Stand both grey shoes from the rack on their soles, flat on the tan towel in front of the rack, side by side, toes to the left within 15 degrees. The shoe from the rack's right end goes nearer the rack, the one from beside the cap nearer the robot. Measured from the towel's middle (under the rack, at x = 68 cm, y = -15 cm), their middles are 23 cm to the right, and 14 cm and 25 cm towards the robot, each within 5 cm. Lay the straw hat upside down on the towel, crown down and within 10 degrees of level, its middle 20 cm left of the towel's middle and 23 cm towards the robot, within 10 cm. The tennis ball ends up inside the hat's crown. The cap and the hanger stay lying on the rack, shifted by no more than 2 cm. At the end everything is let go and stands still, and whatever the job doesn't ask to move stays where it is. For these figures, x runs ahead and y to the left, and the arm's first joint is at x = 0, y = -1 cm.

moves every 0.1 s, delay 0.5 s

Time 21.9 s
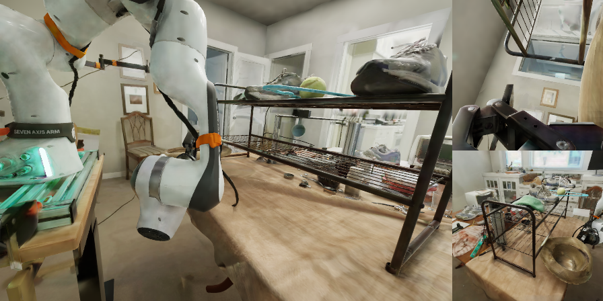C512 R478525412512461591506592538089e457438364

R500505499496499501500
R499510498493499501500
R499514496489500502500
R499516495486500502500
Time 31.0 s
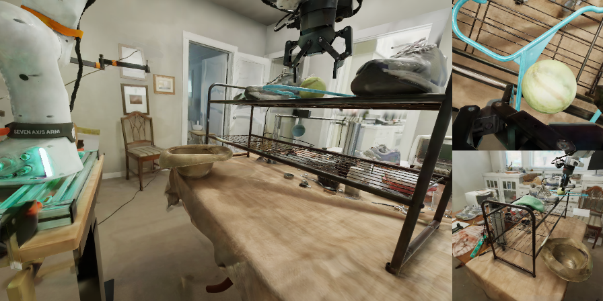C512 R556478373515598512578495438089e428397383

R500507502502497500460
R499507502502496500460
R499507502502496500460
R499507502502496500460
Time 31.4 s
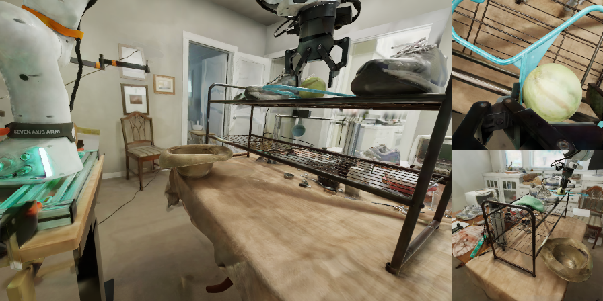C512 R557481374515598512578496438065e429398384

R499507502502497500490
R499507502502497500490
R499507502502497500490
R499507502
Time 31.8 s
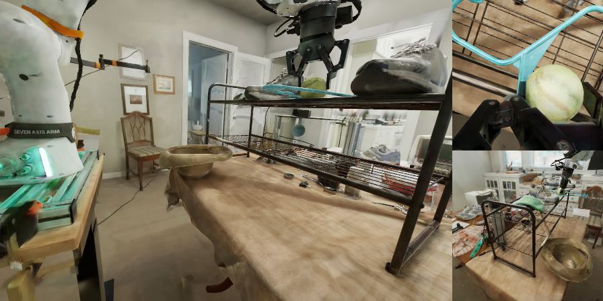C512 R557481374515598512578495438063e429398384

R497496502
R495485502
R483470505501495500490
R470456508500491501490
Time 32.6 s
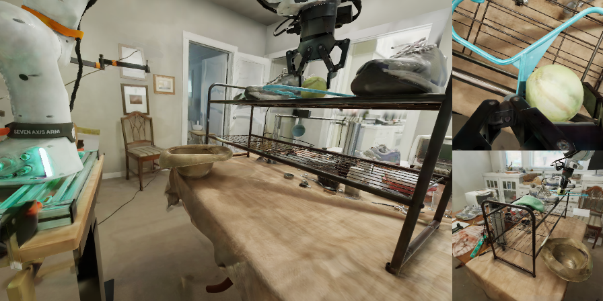C512 R557480374516598513579495439063e429397383

R464497508499491502490
R473499506499493502490
R477499505500494501490
R480499504499494501490
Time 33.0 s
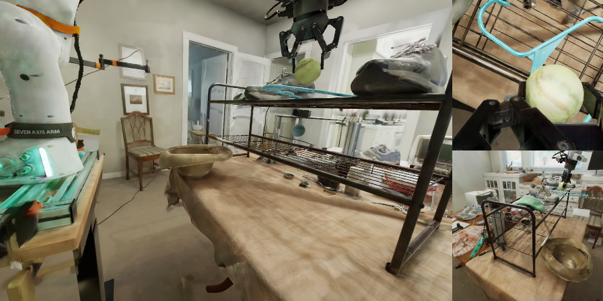C512 R551469376516598513584494446063e422392381

R481498503499494501490
R481497504499494500490
R482496504499495500490
R482496504499495500490
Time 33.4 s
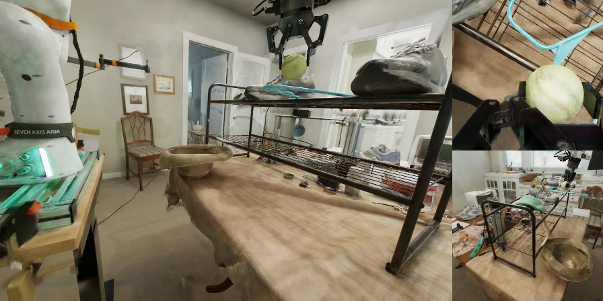C512 R543467378513598514587495452063e415388379

R485497503500496500490
R488498502500496500490
R490499501500497500490
R492499500499497500490
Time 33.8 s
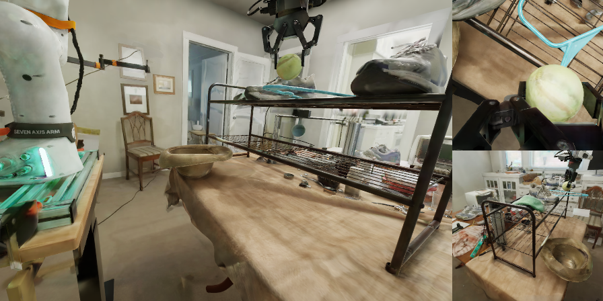C512 R540467379512598514589495455063e413387379

R493499500
R493499500
R493499500
R493499500
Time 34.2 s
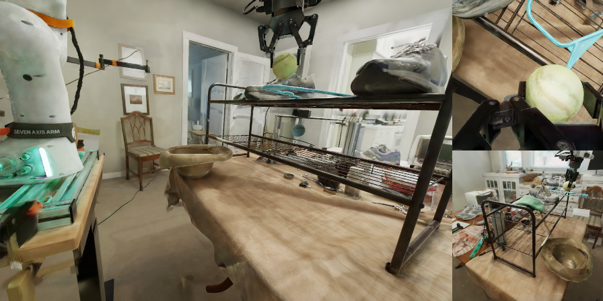C512 R538466380512598514590496456063e411386378

R493499500
R493498500
R494498501
R496498501
R497499500
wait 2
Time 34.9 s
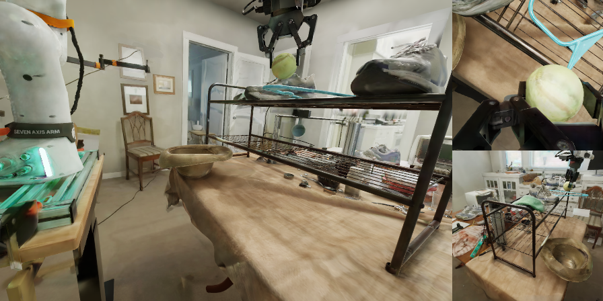C512 R537467379511598513590495457063e410386378

hold
hold
hold
hold
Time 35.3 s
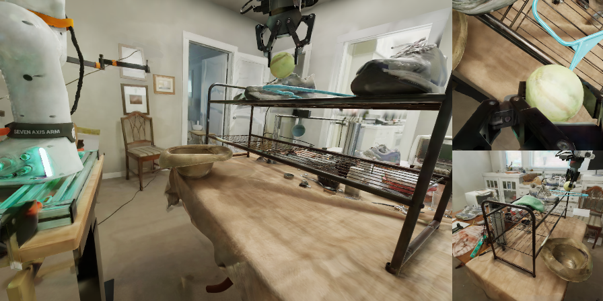C512 R536466380511598514591495458063e410386377

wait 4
R490504503500496500490
R479508506500492501490
R467513511500487502490
R459515515500484502490
R456515517501483501490
R455516520501483501490
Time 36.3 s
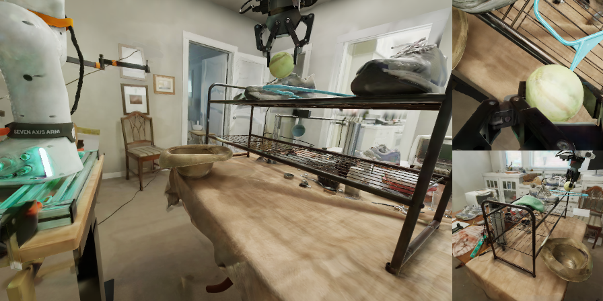C512 R536466380512598514591495459063e409385377

R455517521501483501490
R457517521500483501490
R459519522500482500490
R461519523499482500490
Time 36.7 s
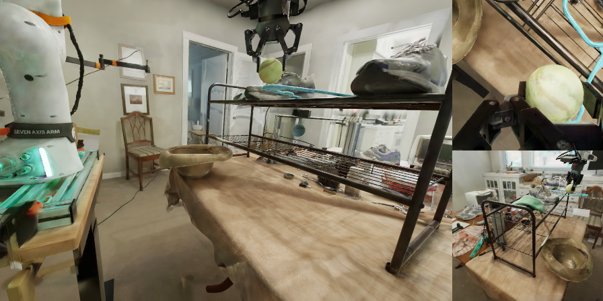C512 R528470382508599513595497470063e404384375

R462520523499483500490
R464520524499483499490
R466520525499483499490
R467521525499483499490
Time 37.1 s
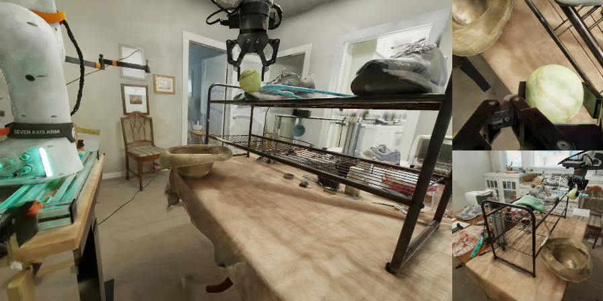C512 R514477389502599514600499491063e396381371

R469521526498483499490
R471522526498483499490
R473522527498484498490
R482515519498489499490
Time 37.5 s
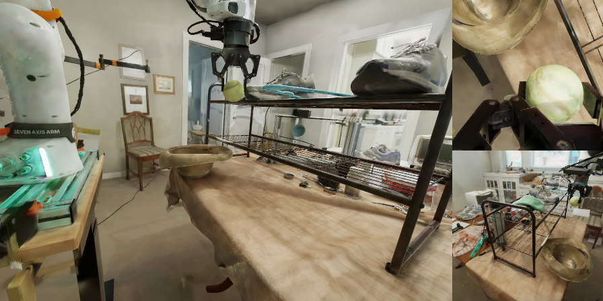C512 R504484396500599513600499507063e391381369

R483515519498489499490
R483516520498488498490
R481520524498486498490
R485516519498489499490
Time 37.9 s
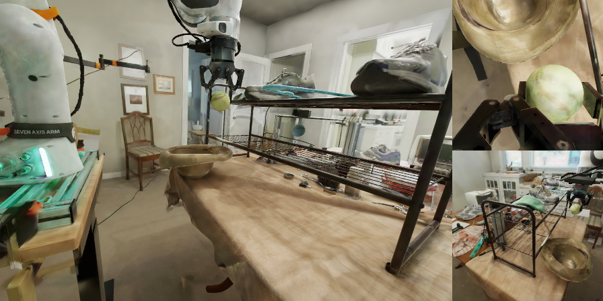C512 R494491405498599510597499526063e388380368

R485516520498489499490
R485518521498488499490
R483522525498486499490
R488518519498489499490
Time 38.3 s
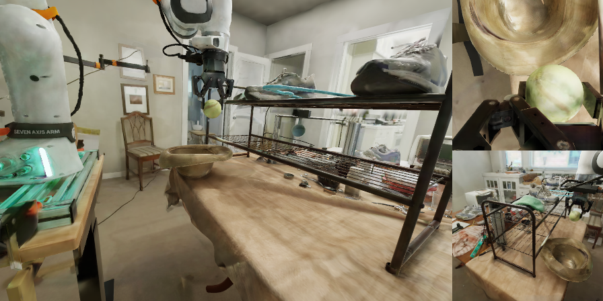C512 R486498413498600507591499541063e388380369

R489521519497489499490
R489524520497489499490
R487528524497487499490
R491523519497490500490
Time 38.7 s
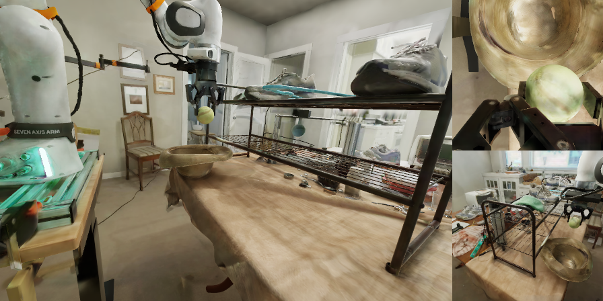C512 R479504421499600506585498553063e388380370

R494529516497491500490
R496534514497492500490
R496541515497492500490
R498534511497495500490
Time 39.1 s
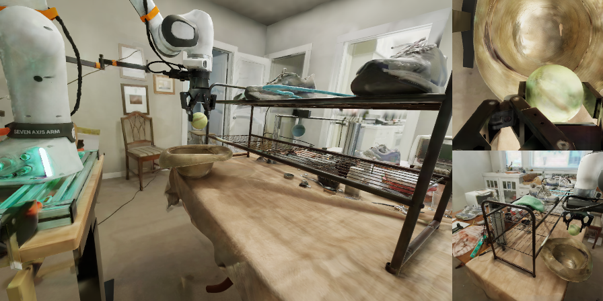C512 R473510428500600504577498564063e389380373

R501538508498497501490
R505541505498498501490
R506547504
R506539503
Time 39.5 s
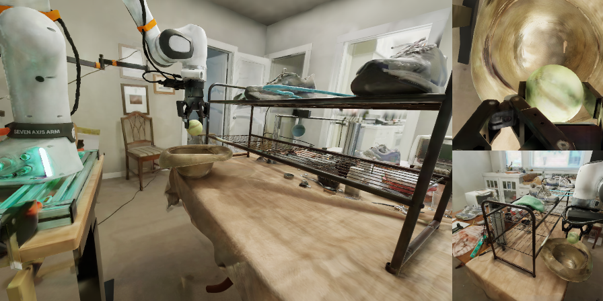C512 R469517433500600502570498571063e391381377

R506543503
R507543503
R508543502
R509537502
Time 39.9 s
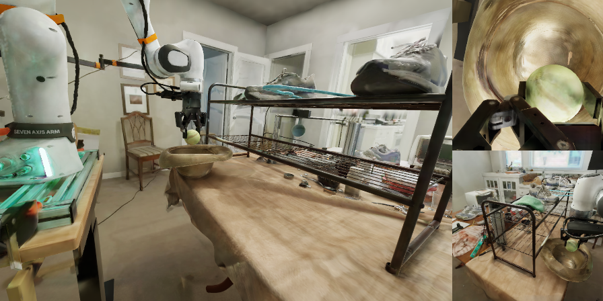C512 R466529435501600500565499576063e398383385

R510533501
R511528501
R512525501
R511521501
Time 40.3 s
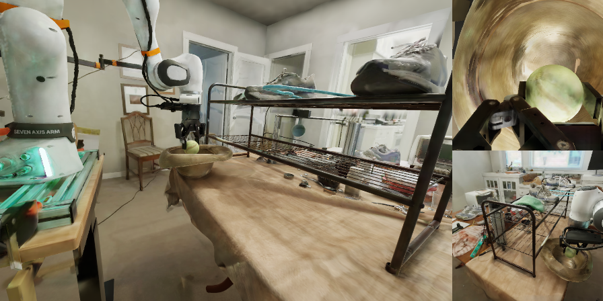C512 R466538436501600500565499576063e403386392

R511519501
R510518501
R510517501
R509517501
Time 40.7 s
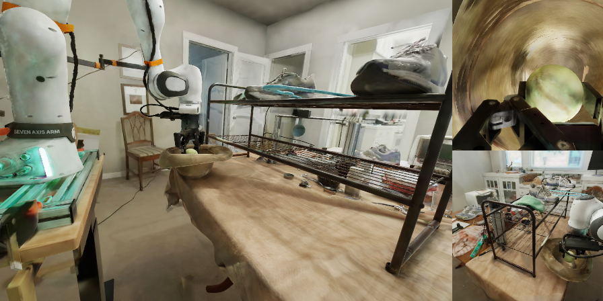C512 R465547436501600500565500576063e409389398

R509517501500503502490
R509515501500503502490
R509512501501503502490
R509510501501503501490
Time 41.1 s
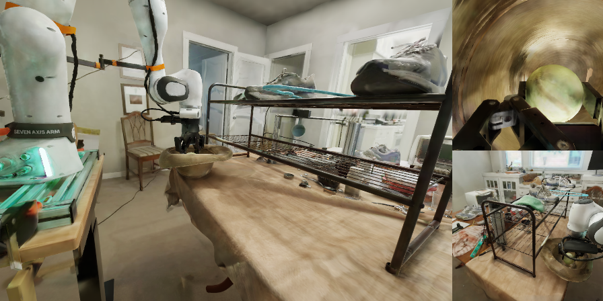C512 R466550436501600500565500576063e411391401

R509508500501503501490
R509507500500503502490
R508507500500503502490
R508507500500503502490
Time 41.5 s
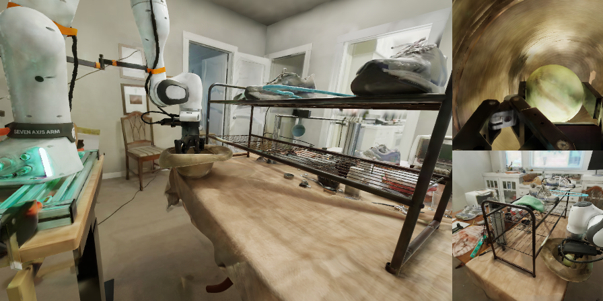C512 R466553436501600499565500576063e413393402

R508507499500503502490
R508507499500503502490
R507507499500503502490
R507507499500503502490
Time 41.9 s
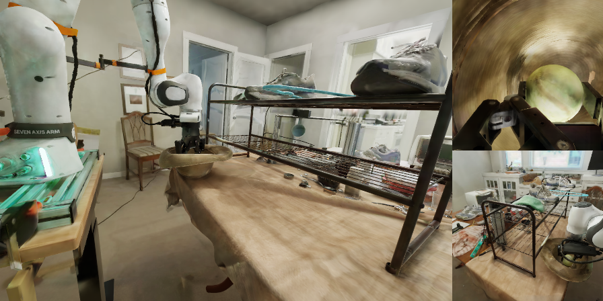C512 R466554436502600500564499576063e414393403

R507507499500503502490
R507507499500503502490
R508507499500503502490
R507506500
R505505500
R502503501
R501502501
R501502501
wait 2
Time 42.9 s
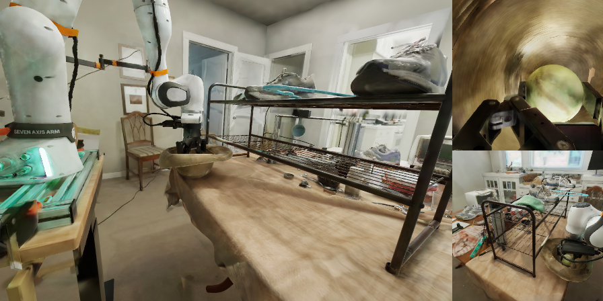C512 R467555436501600500566499575063e415394403

hold
hold
hold
hold
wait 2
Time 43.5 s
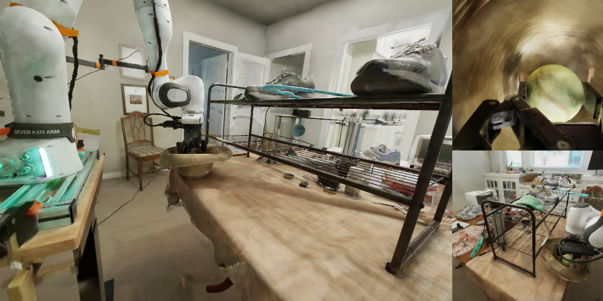C512 R468555436501600500566499575063e416395404

hold
hold
hold
R499499500500500500514
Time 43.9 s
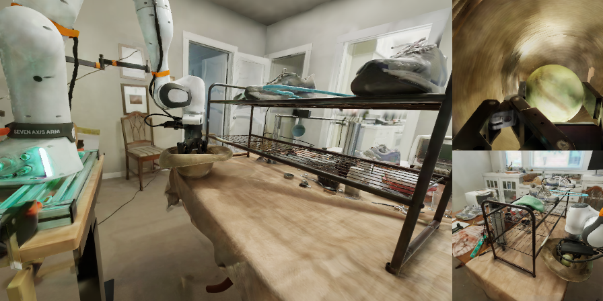C512 R468555436500600500566500575063e416395404

R499499500500500500513
R499499500500500500513
R500499500500500500506
hold
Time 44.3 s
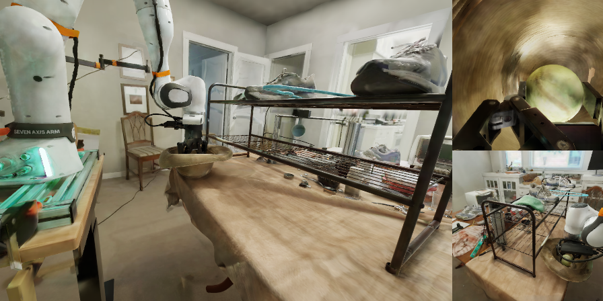C512 R468555436500600500566500575063e416395404

hold
hold
hold
hold
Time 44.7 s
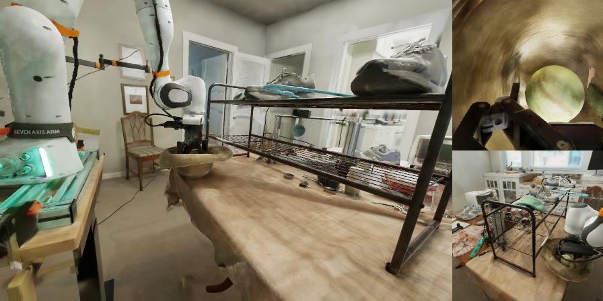C512 R468555436500600500566500575076e416395404

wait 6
R499487499
R499474499
R500452500
R500434499
R499421496
R498415493500500498500
R505420480500498497513
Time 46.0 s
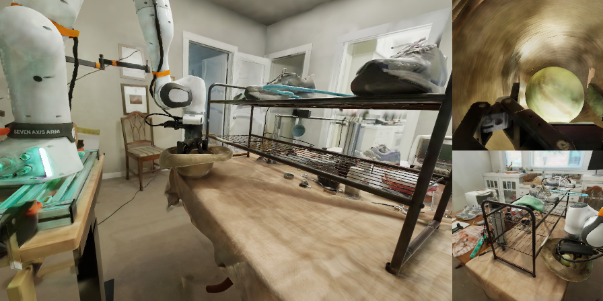C512 R468554436499600500567501575076e414393402

R511428468500497497513
R517447460500496496510
R521463457500494496500
R522474457500493496500
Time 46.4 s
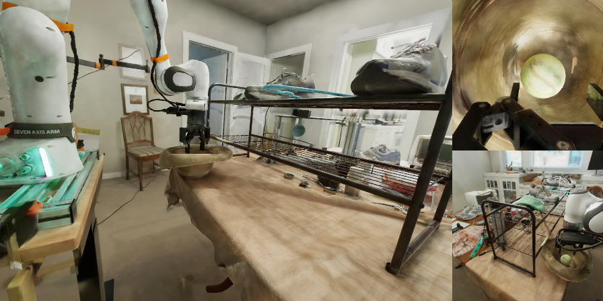C512 R470539437498600500565501576076e407388394

R516486468500494497500
R517487469499494497500
R519485469499494497500
R524482464499493497500
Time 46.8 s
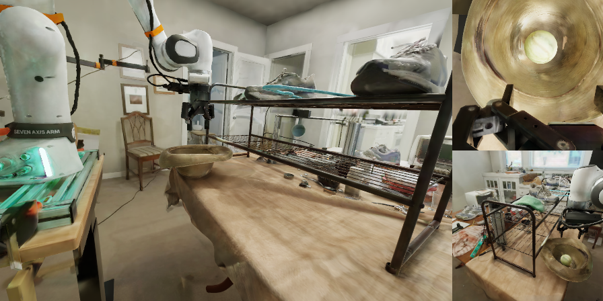C512 R476516429501600501563499578089e395381379

R521484471499495497500
R523482469499494497500
R524482468499494497500
R527480464499493496500
